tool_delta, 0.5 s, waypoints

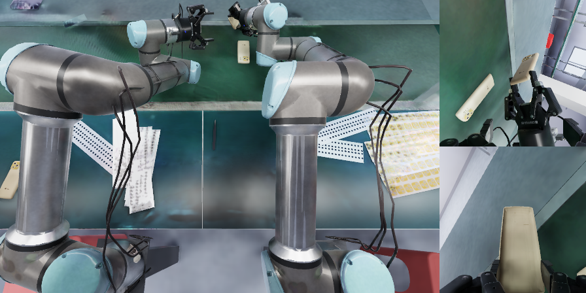R 60 677 884, -40 60 70, 58 75 -32, 54. L -30 612 769, 79 32 52, 2 -87 50, 87. Camera 769, 0 92 39, 100 1 0

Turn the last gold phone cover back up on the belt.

R409463380532466559459 L500500500500500500501
